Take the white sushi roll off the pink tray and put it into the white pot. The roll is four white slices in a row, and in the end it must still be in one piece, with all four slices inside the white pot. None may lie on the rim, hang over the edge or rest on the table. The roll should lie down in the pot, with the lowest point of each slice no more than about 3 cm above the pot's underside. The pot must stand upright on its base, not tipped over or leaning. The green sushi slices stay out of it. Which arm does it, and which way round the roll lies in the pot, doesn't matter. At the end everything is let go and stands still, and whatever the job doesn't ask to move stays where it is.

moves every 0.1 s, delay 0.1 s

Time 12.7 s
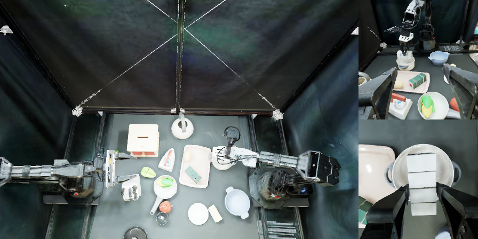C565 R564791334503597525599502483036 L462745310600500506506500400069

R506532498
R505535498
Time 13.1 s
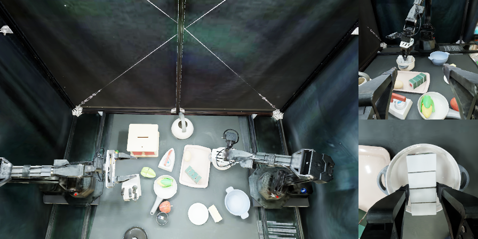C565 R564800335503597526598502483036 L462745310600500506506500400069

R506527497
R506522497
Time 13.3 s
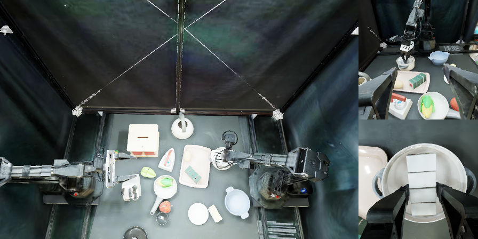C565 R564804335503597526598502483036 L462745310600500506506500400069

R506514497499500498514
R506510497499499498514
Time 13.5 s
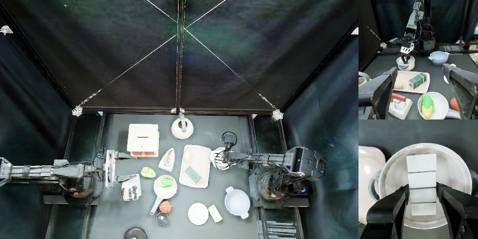C565 R563806335502597526599502483037 L462745310600500506506500400069

R507507497499500497511
R507507497
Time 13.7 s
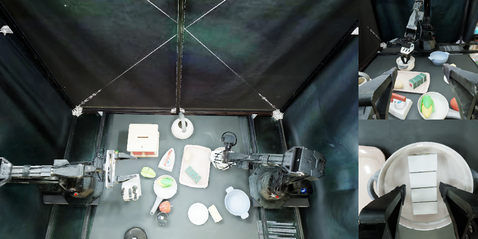C565 R563807335502597526599502483048 L462745310600500506506500400069

R507506497
R506506497
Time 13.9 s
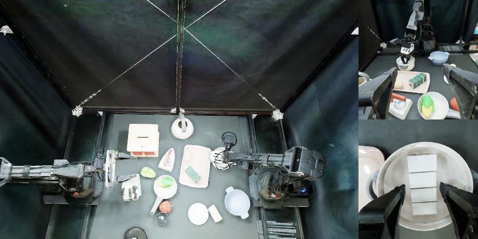C565 R564807335502597526599502483049 L462745310600500506506500400069

R506506497
R506492496
R506478495
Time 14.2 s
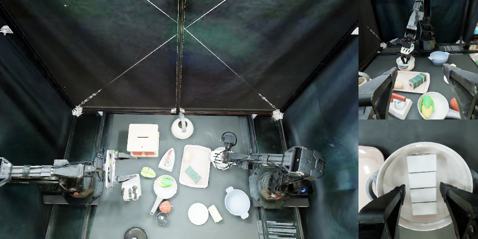C565 R564807335503597525599501483049 L462745310600500506506500400069

R503458491
R500446487
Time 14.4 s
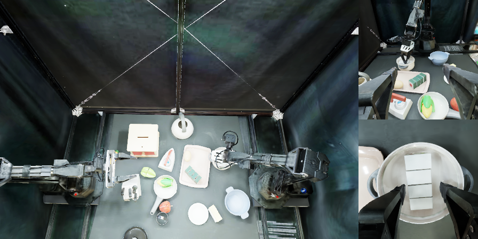C565 R565802334504597525598501482049 L462745310600500506506500400069

R511445478
R524449472
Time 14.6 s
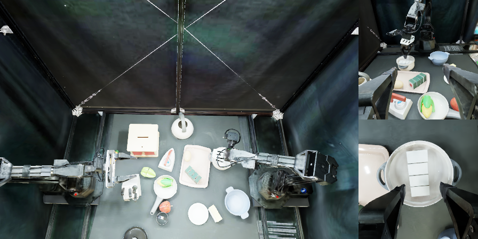C565 R565792332504597526598501481049 L462745310600500506506500400069

R521471479
R510488488
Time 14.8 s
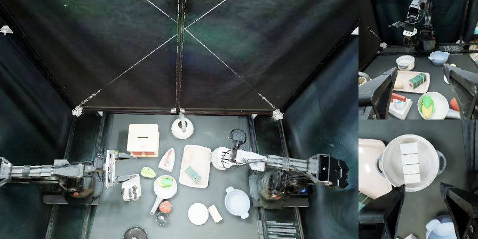C565 R569783328504597526598501481049 L462745310600500506506500400069

R503500495
R500503497
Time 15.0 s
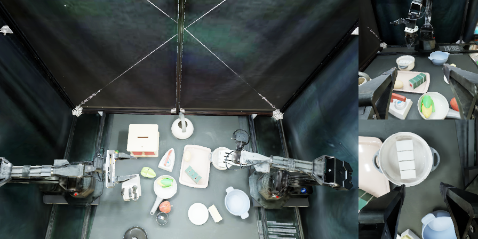C565 R571781327504597525598501481049 L462745310600500506506500400069

R500503498
R500503497
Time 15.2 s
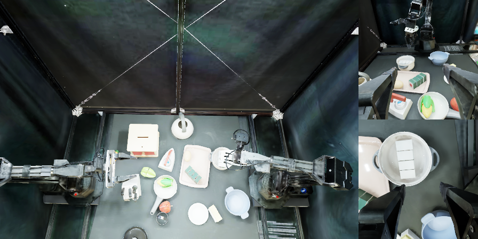C565 R571781327504597525598501482049 L462745310600500506506500400069

R500504497
R499504497
R499504497
R499504497
R499504497
R500504498
R500503499
R500502499
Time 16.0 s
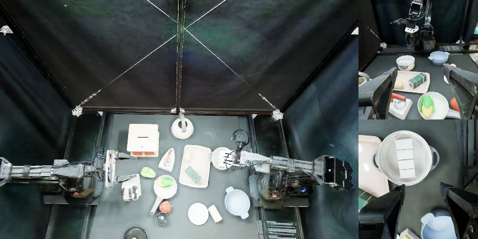C565 R571781326504597525598500482049 L462745310600500506506500400069

hold
hold
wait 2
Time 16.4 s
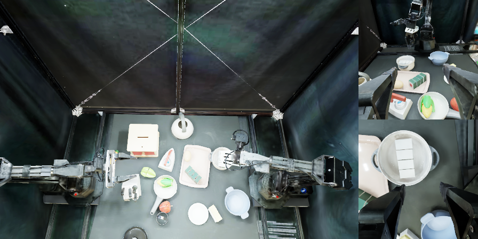C565 R571781326505597525598500482049 L462745310600500506506500400069

hold
hold
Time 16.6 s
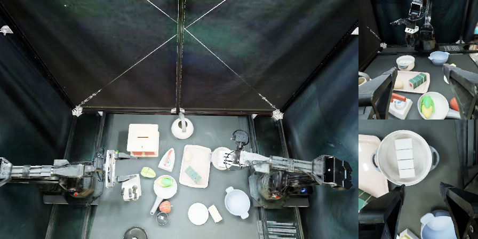C565 R571781326505597525598500482049 L462745310600500506506500400069

hold
hold
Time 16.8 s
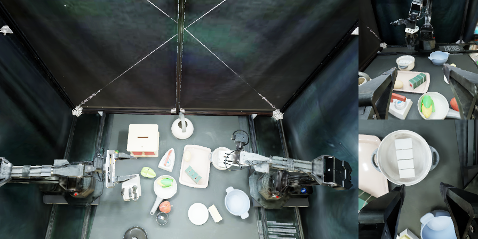C565 R571781326505597525598500482049 L462745310600500506506500400069

hold
hold
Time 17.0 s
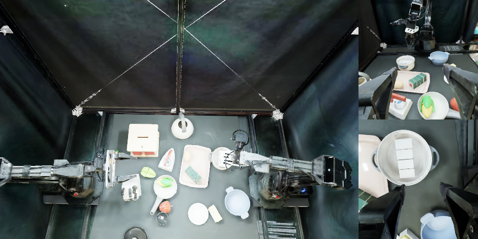C565 R571781326505597525598500482049 L462745310600500506506500400069

hold
hold
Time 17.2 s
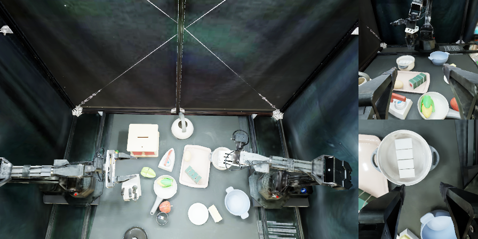C565 R571781326505597525598500482049 L462745310600500506506500400069

hold
hold
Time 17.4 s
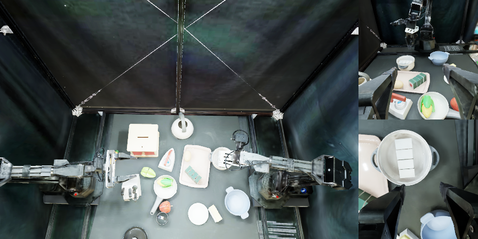C565 R571781326505597525598500482049 L462745310600500506506500400069

hold
hold
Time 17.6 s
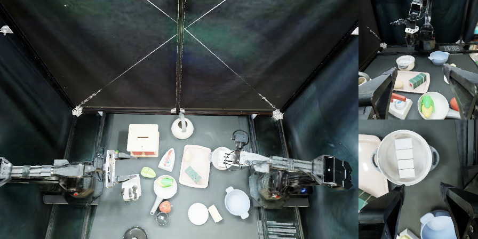C565 R571781326505597525598500482049 L462745310600500506506500400069

done
